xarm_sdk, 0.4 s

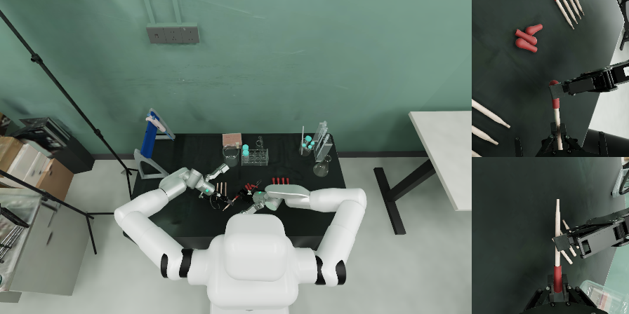R 397 51 63, 34 65 -68, 42 54 73, 12. L 359 96 63, -15 -68 -72, -52 -56 64, 5. Camera -120 35 1283, 53 3 -85, 4 -100 -1
right.set_servo_cartesian([397.2, 50.9, 62.8, 133.0, -5.3, 147.7])
right.set_gripper_position(145)
left.set_servo_cartesian([359.0, 96.0, 62.7, 138.2, -15.5, -29.2])
left.set_gripper_position(62)

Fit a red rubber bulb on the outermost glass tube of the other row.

right.set_servo_cartesian([385.3, 61.8, 62.3, 132.9, -5.4, 147.9])
right.set_gripper_position(0)
left.set_servo_cartesian([358.8, 96.4, 62.4, 138.2, -15.4, -29.3])
left.set_gripper_position(0)
